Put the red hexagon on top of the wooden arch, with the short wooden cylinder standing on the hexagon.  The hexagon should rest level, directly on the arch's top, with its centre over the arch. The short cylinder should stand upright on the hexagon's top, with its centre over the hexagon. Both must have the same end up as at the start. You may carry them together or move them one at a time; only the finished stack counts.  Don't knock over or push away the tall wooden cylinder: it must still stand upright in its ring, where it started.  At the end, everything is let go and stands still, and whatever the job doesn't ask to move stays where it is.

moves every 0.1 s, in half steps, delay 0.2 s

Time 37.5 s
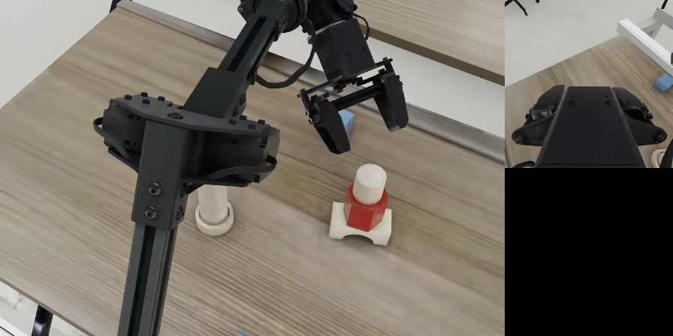C552 R530614344537557427588502547051

hold
hold
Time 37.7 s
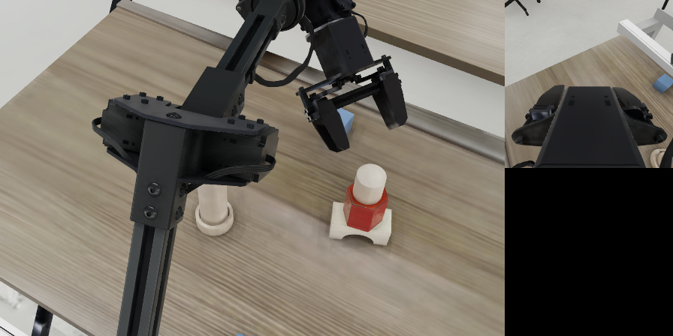C552 R530613344537557427588502547051

hold
hold
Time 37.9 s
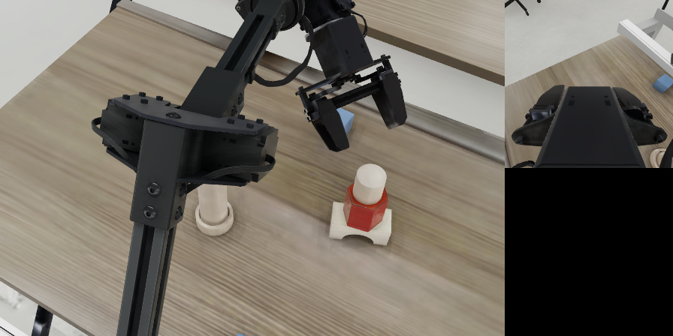C552 R530613344538557427588502547051

hold
hold
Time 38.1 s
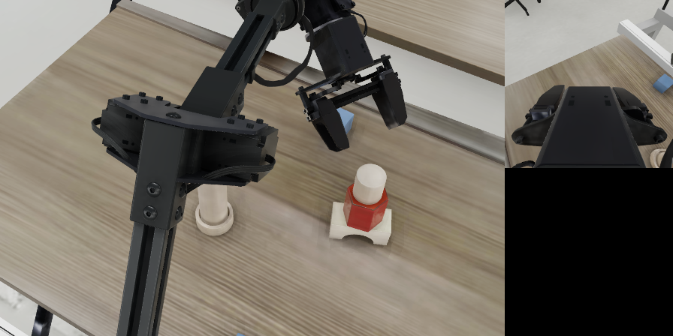C552 R530613344538557427588502547051

hold
hold
